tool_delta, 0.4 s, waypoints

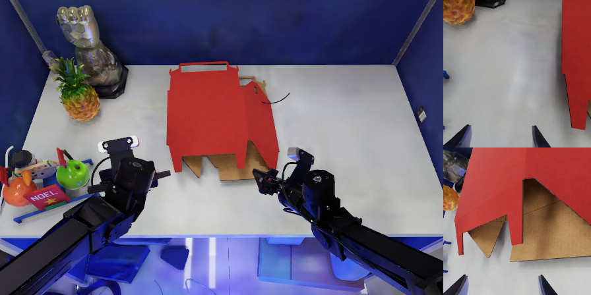R 103 734 367, -56 43 70, 68 72 10, 49. L -203 675 359, -18 59 79, 98 0 22, 43. Camera 846, 0 85 52, 100 0 0

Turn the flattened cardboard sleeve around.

R548572429537486538501 L454654517491502505506
